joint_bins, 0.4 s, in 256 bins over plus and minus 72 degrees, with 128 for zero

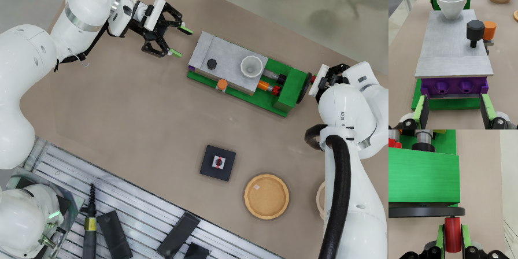R joints 36 24 -23 -106 56 138 -120, 671 -170 75, 23 51 -83, 95 5 30, 20. L joints 6 21 -6 -113 -71 111 130, 599 201 96, 3 -90 -43, -100 -4 1, 64. Camera 275 16 1325, 10 5 -99, 44 -90 0

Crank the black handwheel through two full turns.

132 116 126 119 121 129 133 0 128 128 128 128 128 128 128 188
